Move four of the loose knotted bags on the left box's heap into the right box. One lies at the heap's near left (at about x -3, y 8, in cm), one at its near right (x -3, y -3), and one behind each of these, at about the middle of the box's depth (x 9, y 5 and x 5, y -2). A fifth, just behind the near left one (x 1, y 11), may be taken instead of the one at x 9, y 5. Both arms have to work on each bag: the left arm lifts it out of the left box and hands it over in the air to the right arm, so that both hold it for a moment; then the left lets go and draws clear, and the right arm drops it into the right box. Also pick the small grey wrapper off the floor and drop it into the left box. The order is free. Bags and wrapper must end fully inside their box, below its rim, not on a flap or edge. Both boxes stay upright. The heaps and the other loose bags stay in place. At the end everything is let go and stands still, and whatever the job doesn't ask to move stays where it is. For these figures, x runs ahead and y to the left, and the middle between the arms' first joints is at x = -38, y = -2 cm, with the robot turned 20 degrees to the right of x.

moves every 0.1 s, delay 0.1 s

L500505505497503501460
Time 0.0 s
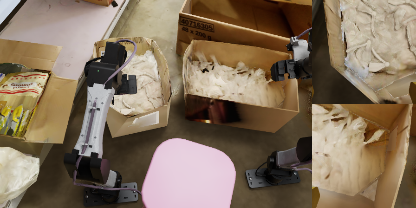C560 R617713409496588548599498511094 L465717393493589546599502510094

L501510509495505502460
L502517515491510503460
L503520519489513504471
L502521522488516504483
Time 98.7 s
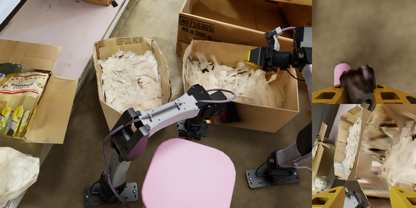C560 R580707419416541535552580530043 L529750366493600502598507481020

L472422522514502488500
L463429526515503486500
L457435528516504486500
L456451527513505490500
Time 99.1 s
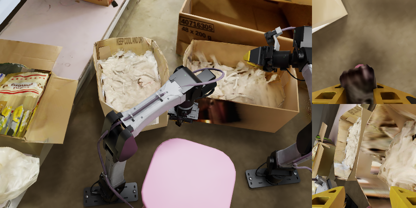C560 R580707419416541535552580530043 L518733376501599513599501483020

L459464524509505494500
L463474521506506497500
L476478512505506497500
L477483511503506497500
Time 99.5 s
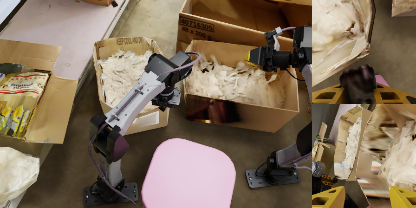C560 R580707419416541535552580530043 L506729386501598518599502483020

L476489513500506497500
L470494519498505498500
L482494511498505497500
L486502511497506497500
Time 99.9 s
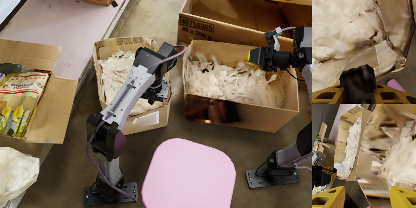C560 R580707419416541535552580530043 L496730392498599516598505483020

L487508512497506496500
L481514517497504496500
L487513508496504496500
L490517507497505496500
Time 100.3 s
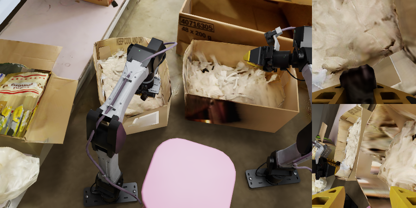C560 R580707419416541535552580530043 L489735398497599513598505481020

L492520508499505495500
L489524510499504495500
L492516505498503495500
L496513502499503495500
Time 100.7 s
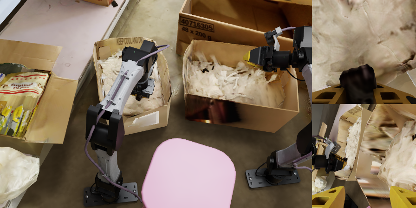C560 R580707419416541535552580530043 L485744403498599513598505480020

L500512502500503495500
L500512501500503495500
L500509500500503495500
L501506500499502495500
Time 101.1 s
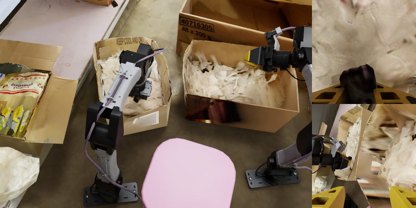C560 R580707419416542535552580530043 L483751405498599513598505478020

L502504499499502495500
L502503500500502495500
L502503499500502495500
L502503499500501495500
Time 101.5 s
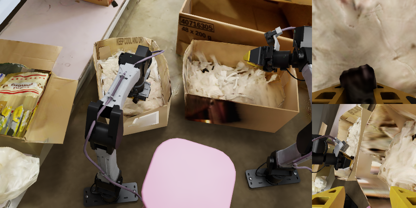C560 R580707419416542535552580530043 L482753406499599513597504478020

L502503499500501495500
L503500498499501495500
L504497497499501495500
L505495497500502495500
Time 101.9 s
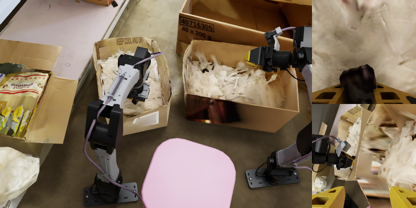C560 R580707419416542535552580530043 L482756407499599513597504478020

L505494497500502495500
L505494497500501495500
L505494497500501495500
L504494498500501496500
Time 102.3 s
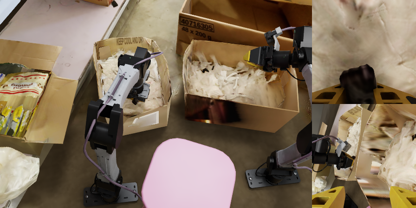C560 R580707419416542535552580530043 L482756406500599512597503477020

L502494498500501497500
L501494499
L501494500
L501494501
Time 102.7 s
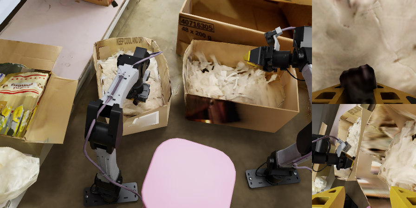C560 R580707419416542535552580530043 L483756406503599511597500476020

L500494501
L500494502
L500494502
L500494502
L500495502
L500496502
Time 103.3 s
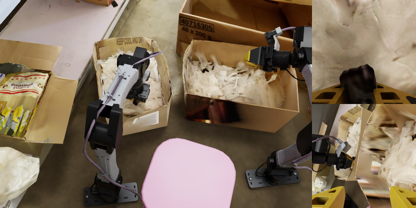C560 R580707419416542535552580530043 L483755406503599512597500476020

L500498502
hold
hold
hold
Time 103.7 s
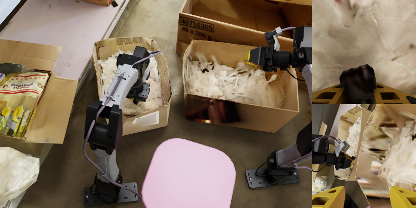C560 R580707419416542535552580530043 L483754406503599512597500476020

hold
L500500500501500500528
L500500500500500500528
L500500500500500500516
hold
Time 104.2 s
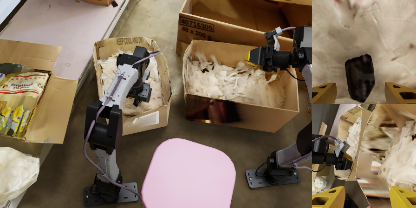C560 R580707419416542535552580530043 L483754406503599512597500476047

hold
hold
L500489500
L500477500
L499461499504500499500
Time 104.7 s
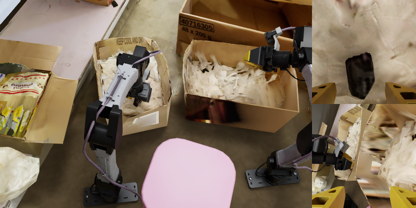C560 R580707419416542535552580530043 L483749405503599513597500476048

L498453498507500499500
L496446492509500498500
L494440490510500498500
L493448488509500498500
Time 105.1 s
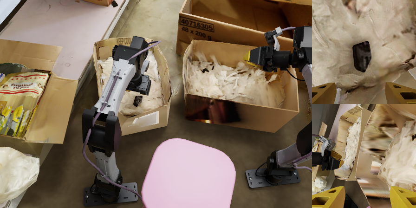C560 R580707419416542535552580530043 L482731403506597522597499476048

L493459489508500498500
L494476491504500499500
L496486494
L498494496
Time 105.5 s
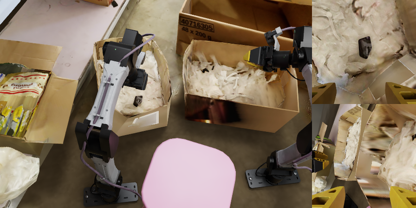C560 R580707419416542535552580530043 L480721400508596528597499476048

L498498498
L498501499
L499502499
L499502499
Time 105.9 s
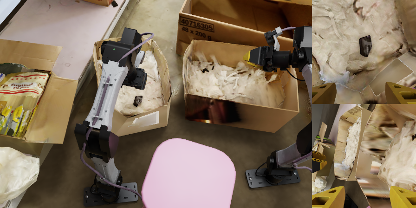C560 R580707419416542535552580530043 L480720400508596528597499476048

L499502499
L499502500
L500502501
L500502501
L500503501
